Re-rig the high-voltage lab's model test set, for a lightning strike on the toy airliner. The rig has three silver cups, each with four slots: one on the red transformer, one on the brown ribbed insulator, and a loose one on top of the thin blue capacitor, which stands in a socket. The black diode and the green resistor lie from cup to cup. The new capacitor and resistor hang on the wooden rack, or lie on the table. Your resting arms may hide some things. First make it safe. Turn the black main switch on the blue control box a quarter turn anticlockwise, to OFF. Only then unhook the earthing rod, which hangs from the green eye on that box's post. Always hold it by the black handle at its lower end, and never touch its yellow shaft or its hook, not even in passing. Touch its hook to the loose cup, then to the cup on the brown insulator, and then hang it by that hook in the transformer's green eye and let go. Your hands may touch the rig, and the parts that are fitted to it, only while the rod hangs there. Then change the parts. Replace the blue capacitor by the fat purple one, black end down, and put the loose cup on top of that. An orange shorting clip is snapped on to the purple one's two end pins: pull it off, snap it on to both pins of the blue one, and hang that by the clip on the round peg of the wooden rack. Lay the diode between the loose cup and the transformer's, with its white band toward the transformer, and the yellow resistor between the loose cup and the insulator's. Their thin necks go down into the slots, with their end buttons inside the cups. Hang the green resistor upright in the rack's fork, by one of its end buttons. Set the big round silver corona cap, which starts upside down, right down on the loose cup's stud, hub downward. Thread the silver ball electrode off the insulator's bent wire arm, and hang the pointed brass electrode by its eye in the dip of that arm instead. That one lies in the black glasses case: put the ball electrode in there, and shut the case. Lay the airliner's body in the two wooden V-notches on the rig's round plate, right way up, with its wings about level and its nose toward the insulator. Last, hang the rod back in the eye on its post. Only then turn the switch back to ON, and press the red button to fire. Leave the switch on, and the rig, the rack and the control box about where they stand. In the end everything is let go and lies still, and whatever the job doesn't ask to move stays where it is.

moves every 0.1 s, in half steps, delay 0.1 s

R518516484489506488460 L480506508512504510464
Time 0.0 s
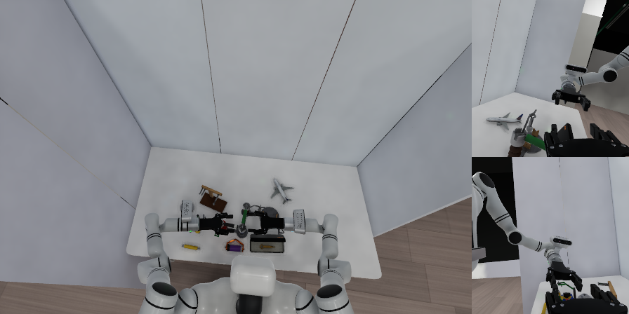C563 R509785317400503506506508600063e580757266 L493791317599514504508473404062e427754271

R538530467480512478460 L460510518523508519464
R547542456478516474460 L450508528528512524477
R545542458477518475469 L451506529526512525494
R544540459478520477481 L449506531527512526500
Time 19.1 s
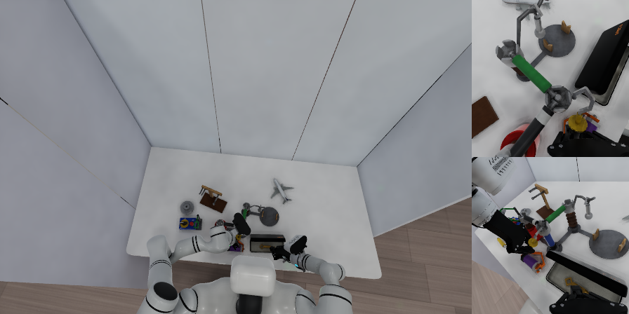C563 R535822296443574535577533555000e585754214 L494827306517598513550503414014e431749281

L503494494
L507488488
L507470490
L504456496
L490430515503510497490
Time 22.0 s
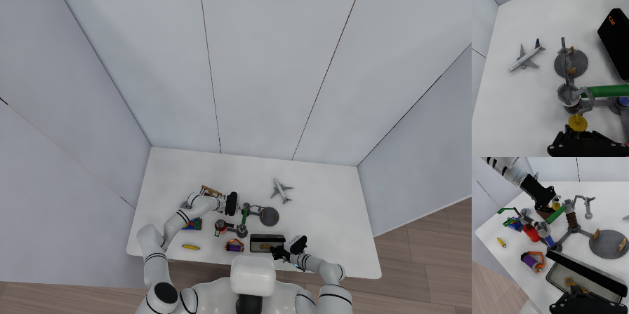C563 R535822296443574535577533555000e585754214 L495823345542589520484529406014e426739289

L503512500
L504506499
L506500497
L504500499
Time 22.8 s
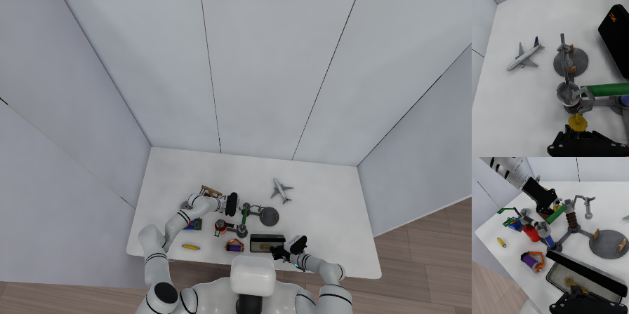C563 R535822296443574535577533555000e585754214 L495825346542589520484529406014e427740289

hold
L501504499
L500510497
L499510499
L497508500
L499506499
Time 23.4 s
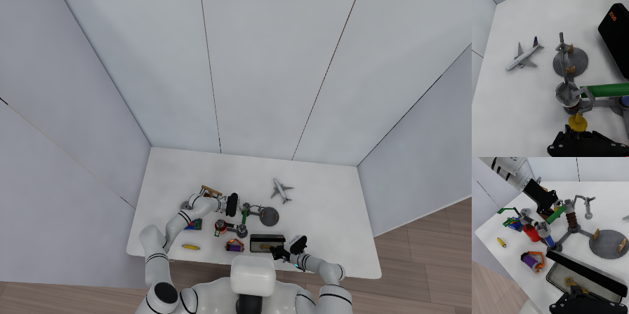C563 R535822296443574535577533555000e585754214 L496826345542589520484529406014e427741289

L499506499
L499508499
L497508500
L499508499
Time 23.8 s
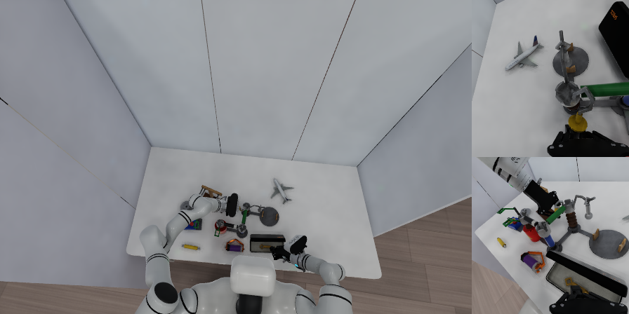C563 R535822296443574535577533555000e585754214 L496827346542588520484529406014e428741289

L500500500
L500500500500500500490
hold
hold
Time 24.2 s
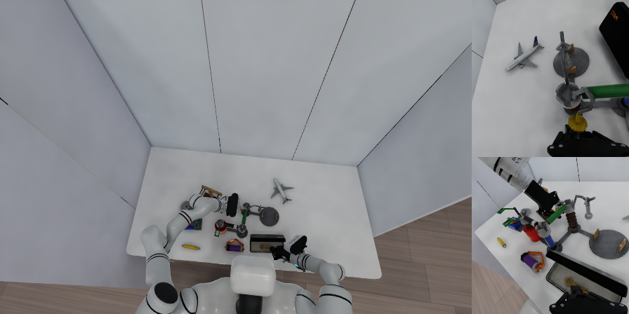C563 R535822296443574535577533555000e585754214 L497827346542588520484529406014e428741289

hold
hold
L499480499
L497458497
L485436475497494491490
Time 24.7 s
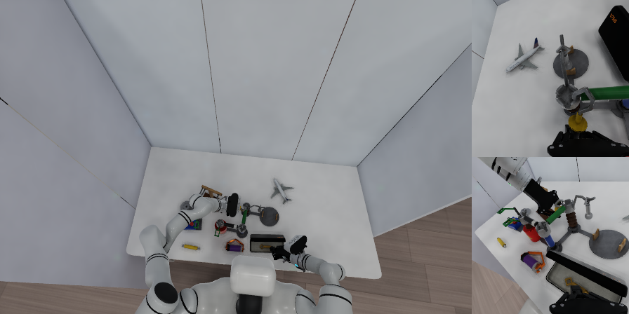C563 R535822296443574535577533555000e585754214 L497825345543588520484529406014e426741288

L473424451495488486490
L461426435492486483490
L461428432492486483490
L463450434492486483490
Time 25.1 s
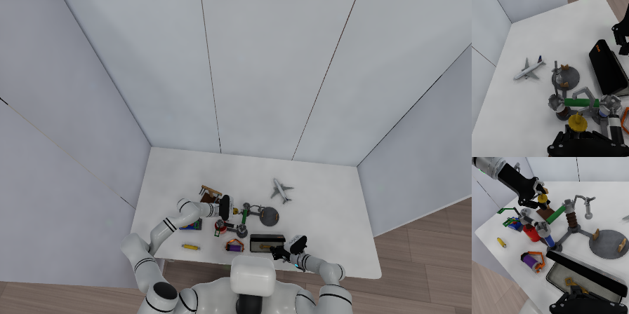C563 R535822296443574535577533555000e585754214 L494811337550584520493527404014e414739282

L468468437492488483490
L470476438492486483490
L472482438494486481490e466514405
L472490435491486481490e475514397
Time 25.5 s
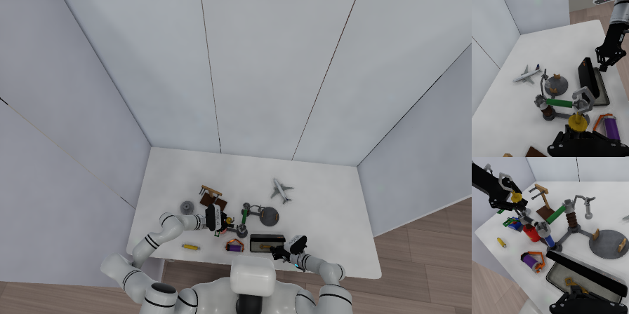C563 R535822296443574535577533555000e585754214 L487801321560577521507521403014e402740264

L474494434489486480490
L474496434491486478490
L471502434491484478490
L474504440491484481490
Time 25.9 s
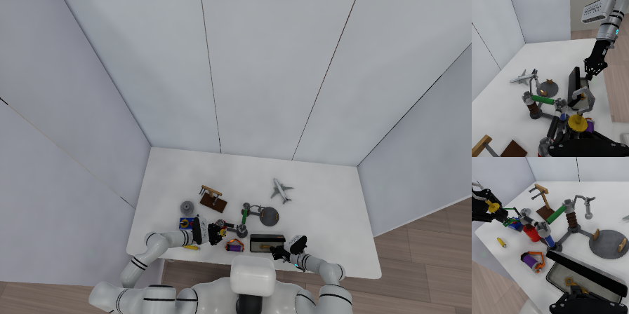C563 R535822296443574535577533555000e585754214 L482800308569569522518514403014e398741244

L475528455491486481490
L476552468492488483490
L478554474491486484490
L491552487493490487490
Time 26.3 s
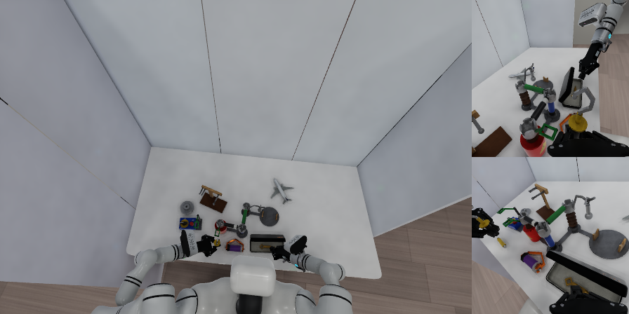C563 R535822296443574535577533555000e585754214 L477807299575561525527507404014e401741229

L494554500495492491490
L498548504496494493490
L500536503499498493490
L498526504499498496490
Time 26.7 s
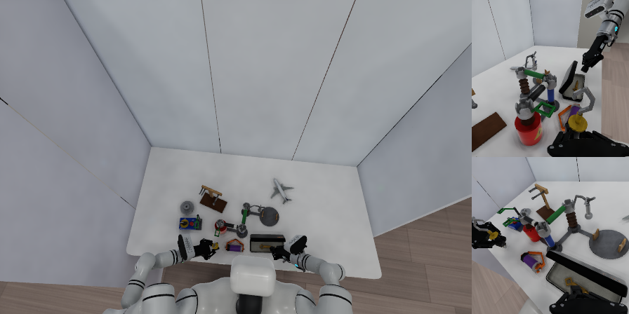C563 R535822296443574535577533555000e585754214 L475818298577558527532502405014e406746227

L502516511
L504510516500500497490
L504508516
L504508513
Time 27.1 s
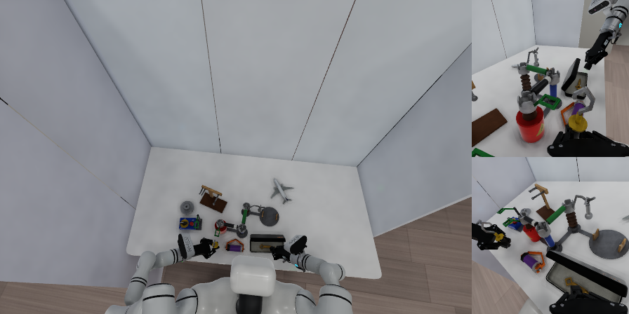C563 R535822296443574535577533555000e585754214 L475821300578556528533502405014e408748230

L505506511499500499490
L502506511
L502506511
L504504510
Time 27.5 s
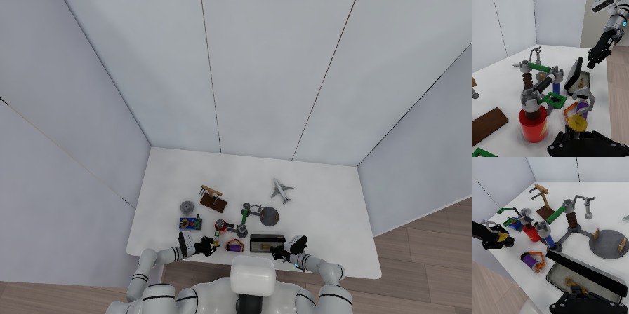C563 R535822296443574535577533555000e585754214 L475824302578556528533501406014e408750233

L503500506
hold
hold
hold
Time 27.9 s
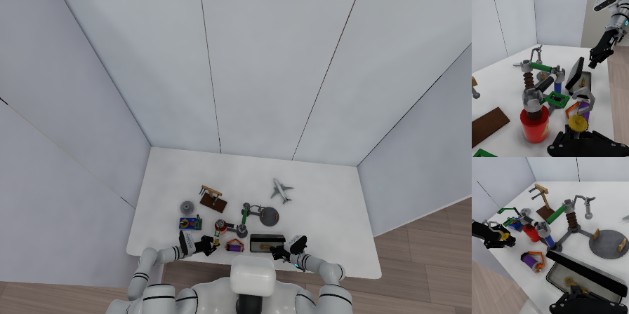C563 R535822296443574535577533555000e585754214 L475824303578556528533501406014e409750234

L503500506501498499490
L504502510
L505502511
L504502513
L502502514
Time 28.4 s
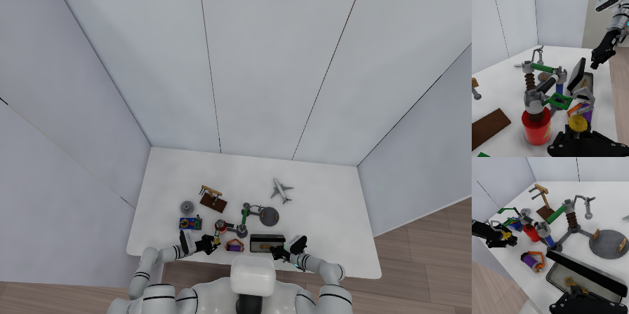C563 R535822296443574535577533555000e585754214 L476824304578555528533501406014e409751234

L501502513500498500490
L502504511
L502506511
L502504511
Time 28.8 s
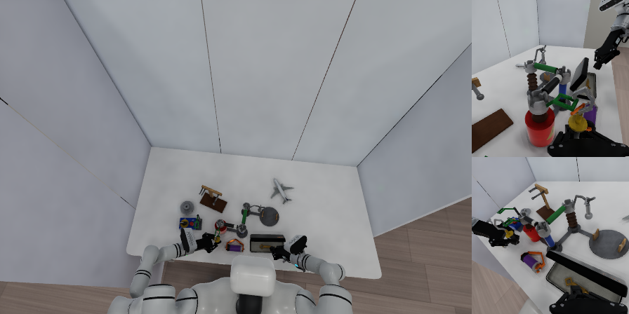C563 R535822296443574535577533555000e585754214 L477825307578555529534501406014e410751236

L501506510
L501510507
L501508507
L503508506
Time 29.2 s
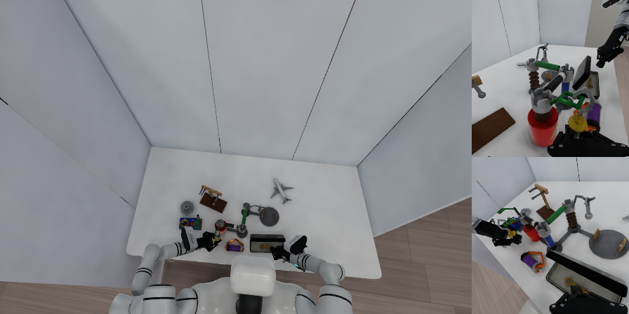C563 R535822296443574535577533555000e585754214 L477827308578556529534501406014e411752238

L501510504
L501510501
L501508501
L503510500
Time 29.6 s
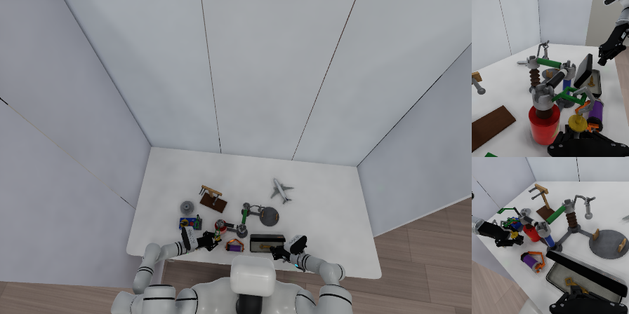C563 R535822296443574535577533555000e585754214 L477829309578556529534501406014e412753240

L503508500
L503504500
hold
hold
